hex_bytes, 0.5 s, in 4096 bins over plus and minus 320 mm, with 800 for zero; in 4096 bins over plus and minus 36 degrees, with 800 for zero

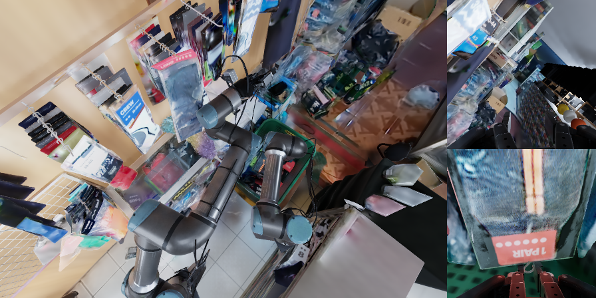R 422 1727 699, 32 92 25, -83 14 53, 17. L 167 688 567, 74 6 67, 52 -69 -51, 51. Camera 1252, 0 94 35, 100 0 0

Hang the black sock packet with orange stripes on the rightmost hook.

7856084FE7CD7CC972FFE8008008008008008006E9
